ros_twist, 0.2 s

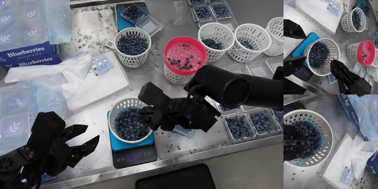R 330 202 201, 34 47 -81, 82 -58 1, 8. L 281 370 271, 41 -49 -77, -77 -64 0, 44. Camera 135 249 826, 40 -10 -91, -21 -98 1

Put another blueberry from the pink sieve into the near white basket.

right_twist: {linear: {x: 0.017, y: 0.085, z: -0.146}, angular: {x: 0.00, y: 0.00, z: 0.00}}
right_gripper: {position: 0.007}
left_twist: {linear: {x: 0.000, y: 0.000, z: 0.000}, angular: {x: 0.00, y: 0.00, z: 0.00}}
left_gripper: {position: 0.044}
